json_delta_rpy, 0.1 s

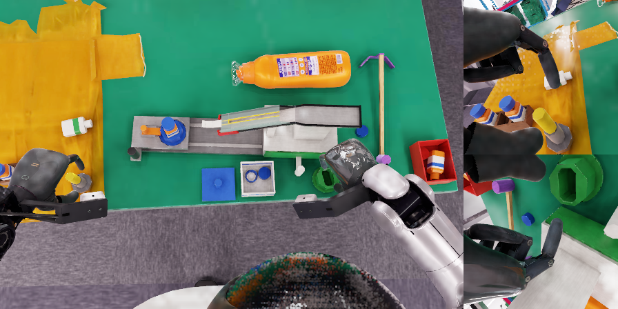R 324 -217 73, 5 0 -100, 89 45 4, 42, tips 26 118 125, 35 131 154, 23 95 76, -2 102 77, -25 106 74. L 308 335 133, 6 -16 -99, -98 16 -9, 45, tips 48 -119 121, 49 -137 149, 20 -97 66, 0 -104 68, -17 -108 66. Camera 145 9 985, 24 0 -97, -1 -100 0

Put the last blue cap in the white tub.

{"right": {"position": {"x": 15.0, "y": -18.1, "z": -4.4}, "rotation": {"roll": -0.4, "pitch": 0.1, "yaw": -0.6}, "grip": 0.48, "thumb": {"thumb_x": -0.1, "thumb_y": -0.9, "thumb_z": 1.2}}, "left": {"grip": 0.50}}
